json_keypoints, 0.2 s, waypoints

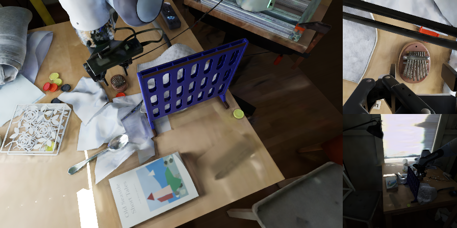R 680 -196 43, -1 1 -100, 94 -34 -1, 69. Camera 899 184 535, -38 -27 -88, -57 82 0
{"arm": {"points": [680.6, -196.7, 162.9, 638.0, -180.8, 43.3, 721.4, -211.2, 42.5]}}

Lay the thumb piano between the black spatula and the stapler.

{"arm": {"points": [679.3, -197.4, 159.0, 636.5, -181.7, 39.3, 720.4, -212.3, 38.7]}}
